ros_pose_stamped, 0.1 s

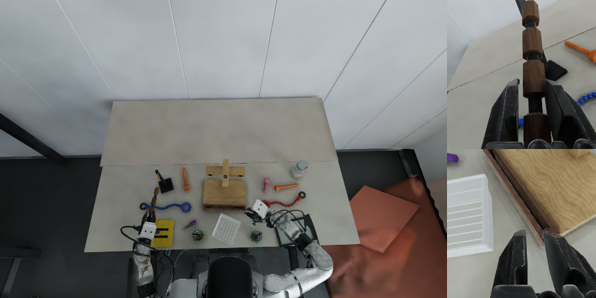R 287 -85 65, 33 71 -62, 87 -49 -9, 14. L 264 314 125, 98 2 -18, -6 -91 -41, 18. Camera 78 22 1104, 44 1 -90, 3 -100 1
right_pose: {position: {x: 0.2875, y: -0.0854, z: 0.0646}, orientation: {x: -0.785, y: -0.437, z: -0.356, w: 0.256}}
right_gripper: {position: 0.0144}
left_pose: {position: {x: 0.2641, y: 0.3140, z: 0.1246}, orientation: {x: -0.752, y: 0.155, z: -0.625, w: 0.141}}
left_gripper: {position: 0.0177}

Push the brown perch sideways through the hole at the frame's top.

right_pose: {position: {x: 0.3031, y: -0.1276, z: 0.0637}, orientation: {x: -0.812, y: -0.406, z: -0.360, w: 0.216}}
right_gripper: {position: 0.0150}
left_pose: {position: {x: 0.2717, y: 0.2989, z: 0.1367}, orientation: {x: -0.717, y: 0.210, z: -0.648, w: 0.152}}
left_gripper: {position: 0.0052}
